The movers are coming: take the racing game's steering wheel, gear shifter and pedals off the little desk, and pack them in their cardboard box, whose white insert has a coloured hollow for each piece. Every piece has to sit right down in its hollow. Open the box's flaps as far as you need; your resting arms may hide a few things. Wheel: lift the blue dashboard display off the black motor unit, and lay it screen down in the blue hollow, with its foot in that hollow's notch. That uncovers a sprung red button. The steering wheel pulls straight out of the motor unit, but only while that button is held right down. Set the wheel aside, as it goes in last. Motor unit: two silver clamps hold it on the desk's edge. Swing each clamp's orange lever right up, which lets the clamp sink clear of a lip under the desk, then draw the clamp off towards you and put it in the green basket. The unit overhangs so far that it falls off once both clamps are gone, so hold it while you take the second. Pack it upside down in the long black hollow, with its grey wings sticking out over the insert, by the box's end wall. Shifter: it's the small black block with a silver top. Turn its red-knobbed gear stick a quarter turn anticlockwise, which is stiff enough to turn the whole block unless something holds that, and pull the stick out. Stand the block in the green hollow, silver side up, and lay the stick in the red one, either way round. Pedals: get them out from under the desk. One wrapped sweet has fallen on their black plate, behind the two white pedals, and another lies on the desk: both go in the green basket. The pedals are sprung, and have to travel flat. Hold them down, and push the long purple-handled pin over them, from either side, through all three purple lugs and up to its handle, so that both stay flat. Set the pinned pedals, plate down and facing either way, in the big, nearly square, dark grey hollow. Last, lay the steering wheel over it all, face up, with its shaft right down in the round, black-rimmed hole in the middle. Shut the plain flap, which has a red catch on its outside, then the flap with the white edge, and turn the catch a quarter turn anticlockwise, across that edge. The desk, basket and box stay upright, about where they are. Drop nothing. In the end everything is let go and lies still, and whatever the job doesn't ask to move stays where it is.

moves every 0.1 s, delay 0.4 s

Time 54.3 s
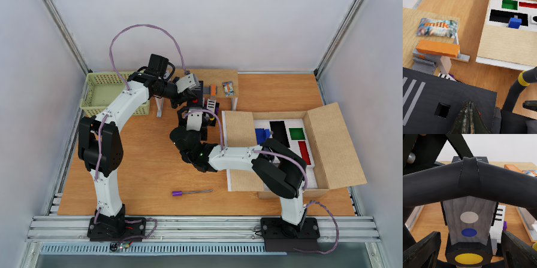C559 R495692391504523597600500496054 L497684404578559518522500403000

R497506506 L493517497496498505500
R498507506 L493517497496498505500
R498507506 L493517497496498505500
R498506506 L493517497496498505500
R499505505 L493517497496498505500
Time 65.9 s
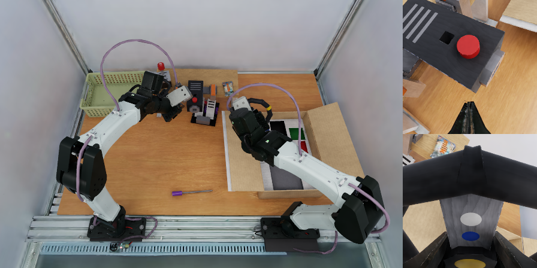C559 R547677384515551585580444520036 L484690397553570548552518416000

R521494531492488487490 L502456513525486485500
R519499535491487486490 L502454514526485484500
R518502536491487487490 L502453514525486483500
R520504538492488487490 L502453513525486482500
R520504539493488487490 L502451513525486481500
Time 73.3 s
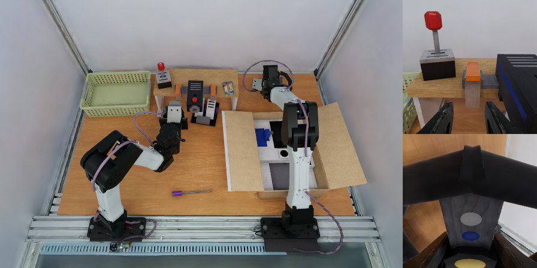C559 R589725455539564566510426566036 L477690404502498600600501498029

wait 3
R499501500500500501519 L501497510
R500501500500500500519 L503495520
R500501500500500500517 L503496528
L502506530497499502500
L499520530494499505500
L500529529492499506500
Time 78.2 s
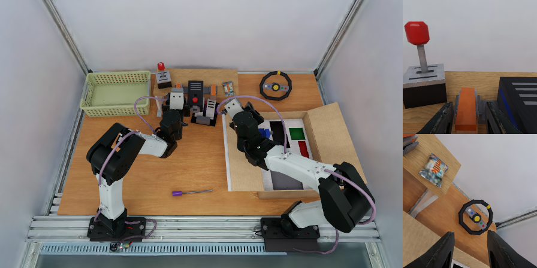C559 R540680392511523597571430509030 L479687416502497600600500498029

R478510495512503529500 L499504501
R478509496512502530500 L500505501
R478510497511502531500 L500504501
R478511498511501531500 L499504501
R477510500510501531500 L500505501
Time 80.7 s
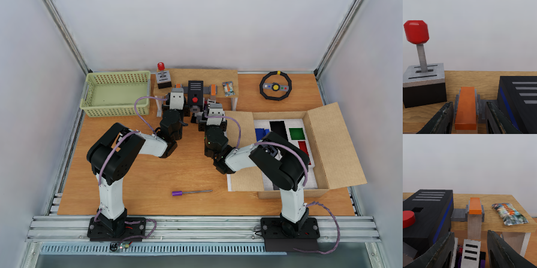C559 R512688401501497600600500499030 L479687416502497600600501498029

R506504505498501498500 L499503501
R505504504498501498500 L500503501
R505504504498501497500 L500503501
R505503504498501498500 L499503501
R504503503 L499502500
R504503503
R504502503
R504502502
R503502502
R504502502
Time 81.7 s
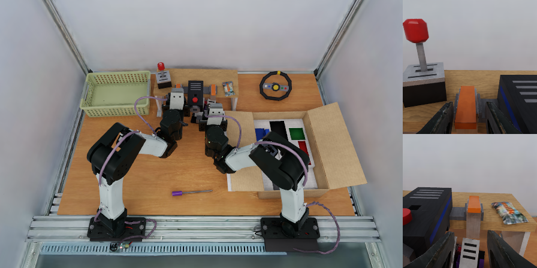C559 R512689401501497600600500499030 L479687416502497600600501498029

R504502502
R503502502
R504502502
R504501502
R504502502
R503502502 L500500500500500500470
R504501502 L500500500500500500470
R504501502 L500500500500500500484
R504502502 L500500500500500500484
R504501502 L500500500500500500484
R504501502
R504501502
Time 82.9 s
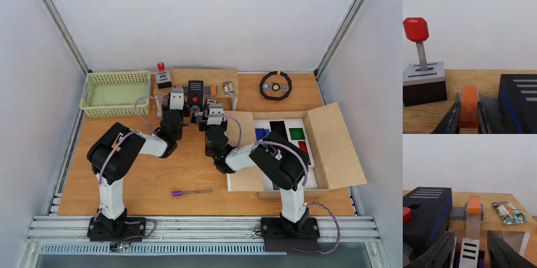C559 R512689401501498600600499499030 L479688417502497600600501498016

R504501502
R504501502
R503501502
R502500501
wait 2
R500498500
R500498500
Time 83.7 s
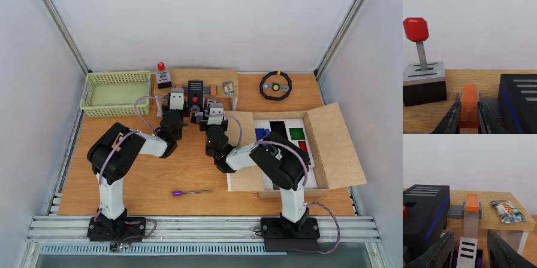C559 R513690402501499600600498499030 L479688417502497600600501498016

R500498500
R500498500
R501497500
R500498500
R500497500
R501497500 L500498501492500500490
R501497500 L500496502485500500490
R501497500 L500494503477500501490
R501497500 L500494502473500501490
R501497500 L500494503471500501490
R501497500 L500494502471501501490
R500497500 L500495502470502501490
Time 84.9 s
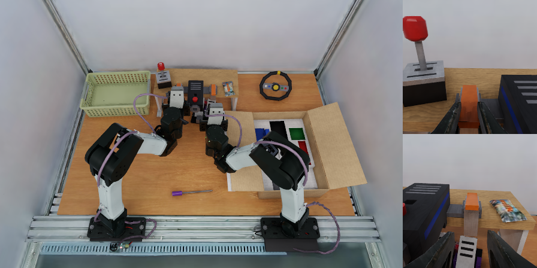C559 R513690402501499600600498499030 L479687417502506600600500498016

R500498500 L499495500470502501490
R500498499 L499496499470502500490
R500498499 L499496499471501500490
R500498499 L499498497480500500490
R500497499 L499499493488500500490
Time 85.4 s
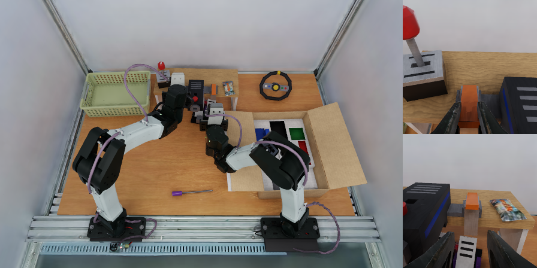C559 R513690402501499600600498499030 L480684421501540592600501499016

R500497500 L499500491494500500490
R500498500 L499499493497500500490
R500498500 L499499493
R500498499 L499499494
R500498499 L499499494
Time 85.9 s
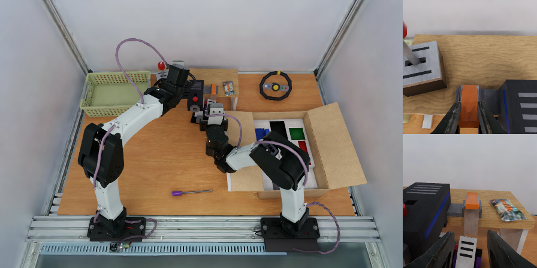C559 R513690402501499600600498499030 L480683422501559581600500498016

R500498499 L499499494
R500498499 L499499494
R500498500 L499499494
R500498500 L499499494
R500498500 L498500495
R500498500 L498500495
R500498500 L498499496
R500498500 L498500496
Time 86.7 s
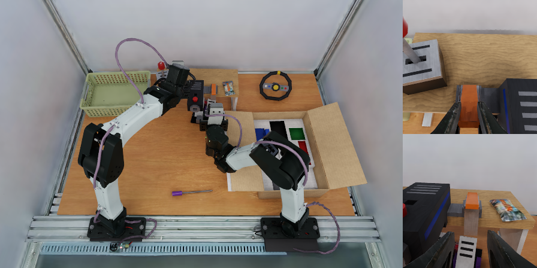C559 R513690402501499600600498499030 L479683422501560580600500499016

R500498500 L498500496
R500498500 L498500496
R500498500 L498500496
R500498500 L498500496
L498500496
L498500496
L498500497
L498500498
L498500498
L499500498
L499500498
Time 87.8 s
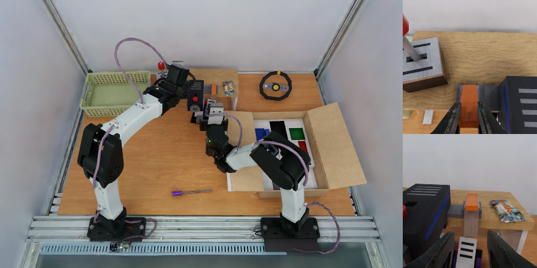C559 R513689402501499600600498499030 L479683421501561580600500498016

L499500498
L498500498
L498500498
L499500498
L499500498
L499500498
L499500498499500500509
L499500498
L499500498
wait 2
L500497507501500500500
L500496513502500500500
L500496520504500500500
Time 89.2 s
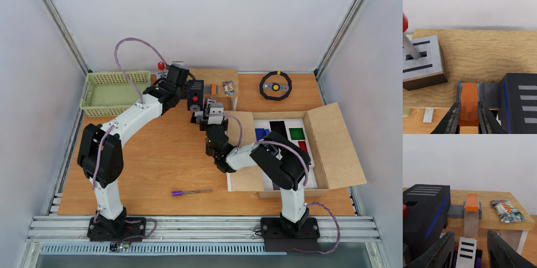C559 R513689402501499600600498499030 L479684421501561579600500498016

L502495526506500500500
L502496533509500500500
L503496539512500500500
L504497542514500500500
L504499545516499499500
L503501546516499499500
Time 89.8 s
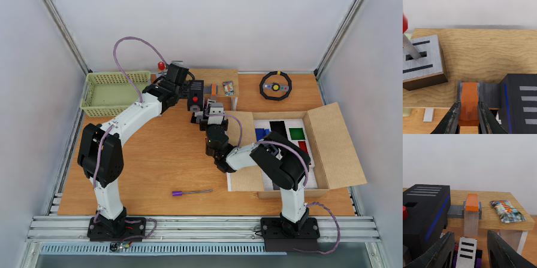C559 R513689402501499600600498499030 L479684422502563578600500498016

L503503544515499499500
L503504538513499499500
L503503531511499499500
L502502526509499500500
L502502523508499499500
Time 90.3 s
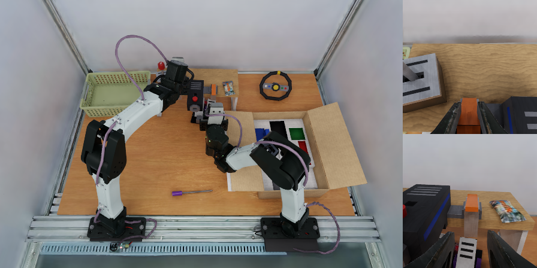C559 R513689402501499600600498499030 L479684429503556583600500497016

L502502523508499499500
L502502519507498499500
L502501516506498499500
L502501514506498499500
L502500511505499500500
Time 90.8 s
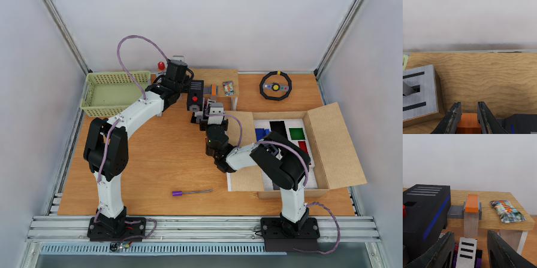C559 R513689402501499600600498499030 L479684431503554584600501496016

L502500508504499500500
L502499505504499500500
L502499505504499500500
L501500506504498500500
L500500507504498500500
L499499507504498500500
L499499507504498500500
L499499507504498500500
L499499507504498500500
L499499507504498500500
L499499507504498500500
L500499506504498500500
L500499506503499499500
L501499505
L502499505
L502499505
L502499505
L502499505
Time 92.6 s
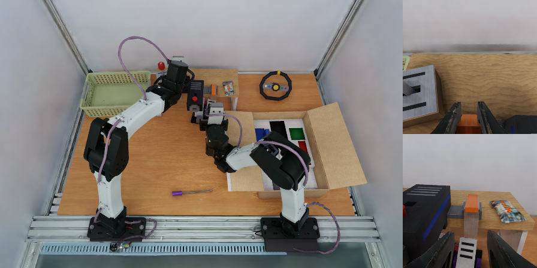C559 R513689402501499600600498499030 L479684431501553585600501498016

L502500505
L502499505
L501499505
L502499505
L502499505502500499490
L501500505
L501499505
L502499505
L502500505
L502499505
L502499505
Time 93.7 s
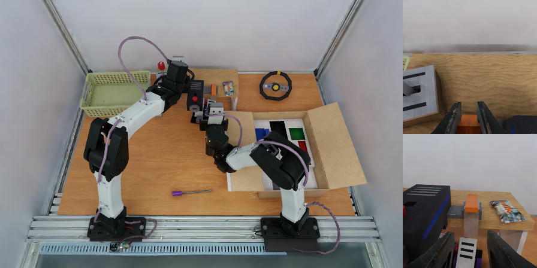C559 R513689402501499600600498499030 L479684431501553585600501498016

L502499505
L502499505
L502499505
L502499505
L502499505
L502499505
L501499505
L501499504
L501499504
L501499503
L501500503
L501500503
L501500503
L501500503
L501499502
L501500502
L501500502
L501500502
L501500502
L501499502
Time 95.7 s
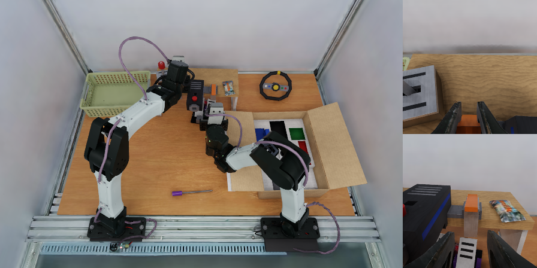C559 R513689402501499600600498499030 L479684432501552586600501498016

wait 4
L500500496
L500501491
L500501483
L499501475
L499501467
L497502461496500502490
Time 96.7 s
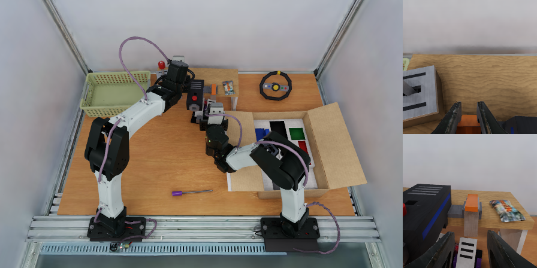C559 R513689402501499600600498499030 L480684432501550586600501498016

L497502456494500503490
L497502454493500503490
L497500455493500502490
L496500455494500502490
L496498463494500502490
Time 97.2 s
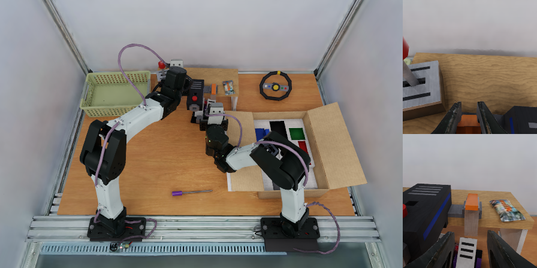C559 R513689402501499600600498499030 L479684427502546589600499499016

L496488474
L495479484
L494477487
L479478490
L465479493501497499490
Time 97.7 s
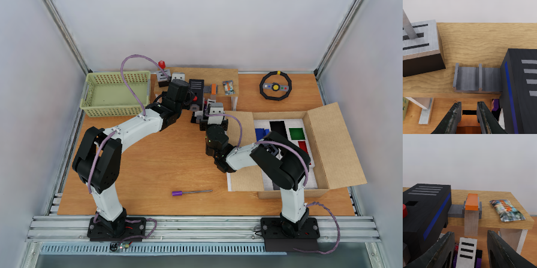C559 R513689402501499600600498499030 L480690417502552585600501497016

L454479495500497499490
L459477497
L463477498502499499490
L468480497
L464481499501502500490
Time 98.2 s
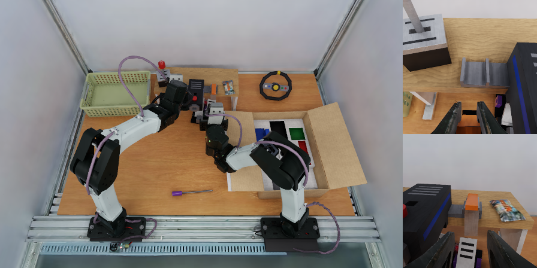C559 R513689402501499600600498499030 L473691417499553585600501501016

L471480499
L469477502
L471477503503503499490
L467478506503503499490
L474478504503502499490
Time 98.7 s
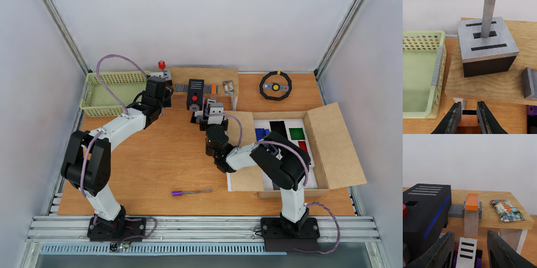C559 R513689402501499600600498499030 L456691421494555583600501507016

L474479507503502500490
L476480511502503500490
L472481517503503500490
L478481516503503500490
L477482518503502500490
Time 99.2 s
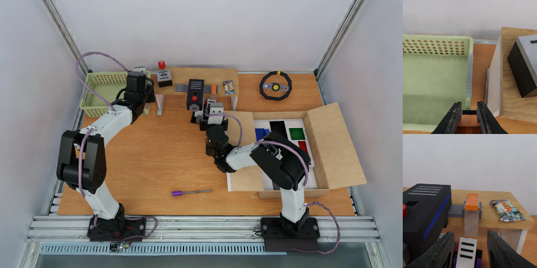C559 R513689402501499600600498499030 L441691425491555583599501511016

L479481520503503500490
L475478525503503500490
L481478520503504500490
L478479520503503501490
L480481520503503501490
